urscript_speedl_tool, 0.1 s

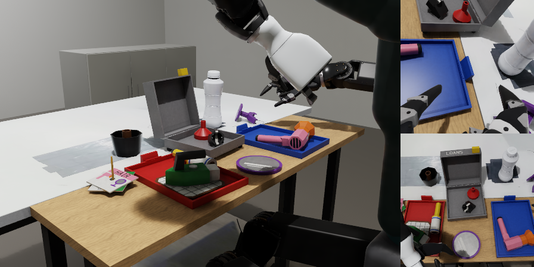R 217 249 1164, -76 59 -28, -52 -29 81, 65, tips 22 55 204, 19 137 201, 3 69 135, -20 76 137, -43 84 138. L 198 151 766, 27 74 62, 67 32 -67, 58, tips 5 76 186, 9 153 181, 20 97 133, 42 104 129, 65 111 125. Camera 349, 0 29 96, 100 0 0

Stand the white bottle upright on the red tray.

speedl(in_tool([0.022, 0.134, 0.060, 0.04, 0.20, 0.40]), a=5) # right
rq_move(64) # right
set_thumb([0.000, 0.000, 0.000]) # right
set_index([0.000, 0.000, 0.000]) # right
set_middle([0.000, 0.000, 0.000]) # right
set_ring([0.000, 0.000, 0.000]) # right
set_little([0.000, 0.000, 0.000]) # right
speedl(in_tool([0.000, 0.000, 0.000, 0.00, 0.00, 0.00]), a=5) # left
rq_move(75) # left
set_thumb([0.000, 0.000, 0.000]) # left
set_index([0.000, 0.000, 0.000]) # left
set_middle([0.000, 0.000, 0.000]) # left
set_ring([0.000, 0.000, 0.000]) # left
set_little([0.000, 0.000, 0.000]) # left
